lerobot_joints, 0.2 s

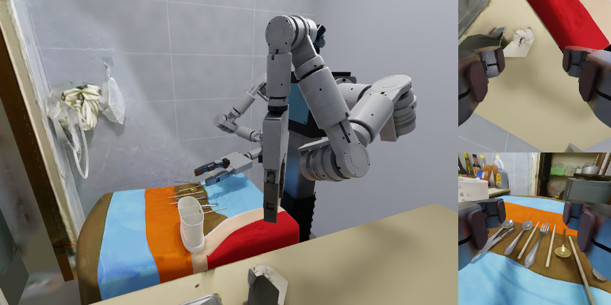R joints -53 78 -20 -110 -50 95 91, 530 -106 112, 96 24 -15, 25 -97 4, 101. L joints -150 -72 112 -106 -71 148 -22, 441 442 261, -7 -4 -100, -66 -75 8, 102. Camera 759 927 631, -32 -88 -34, -94 34 0
{"right_j1.pos": -52.9, "right_j2.pos": 77.8, "right_j3.pos": -19.5, "right_j4.pos": -109.8, "right_j5.pos": -50.1, "right_j6.pos": 94.9, "right_j7.pos": 91.0, "right_grip.pos": 100, "left_j1.pos": -149.9, "left_j2.pos": -72.1, "left_j3.pos": 112.0, "left_j4.pos": -106.0, "left_j5.pos": -70.9, "left_j6.pos": 148.2, "left_j7.pos": -21.6, "left_grip.pos": 100}

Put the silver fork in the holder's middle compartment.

{"right_j1.pos": -52.6, "right_j2.pos": 78.6, "right_j3.pos": -21.9, "right_j4.pos": -109.3, "right_j5.pos": -50.2, "right_j6.pos": 96.1, "right_j7.pos": 94.0, "right_grip.pos": 100, "left_j1.pos": -149.9, "left_j2.pos": -72.1, "left_j3.pos": 112.0, "left_j4.pos": -106.0, "left_j5.pos": -70.9, "left_j6.pos": 148.2, "left_j7.pos": -21.6, "left_grip.pos": 100}
